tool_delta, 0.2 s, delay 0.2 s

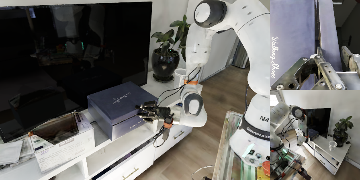R 38 581 733, -99 -1 15, 1 -100 0, 39. Camera 918, 2 53 85, 100 -5 0

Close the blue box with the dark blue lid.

R532549460502502502514
